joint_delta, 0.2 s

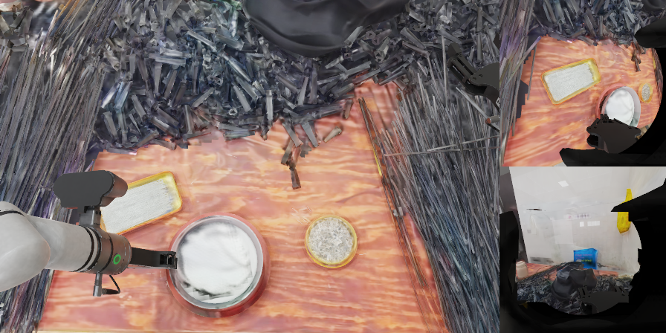R joints 12 120 -50 -87 -115 -58 120, 516 -314 250, 92 27 -29, 28 -96 -2, 62. L joints -19 -89 127 98 115 65 -218, 235 125 44, 1 -42 -91, -1 -91 42, 2. Camera 159 -5 908, 27 1 -96, 2 -100 0

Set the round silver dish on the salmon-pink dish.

L502492505488504492508498
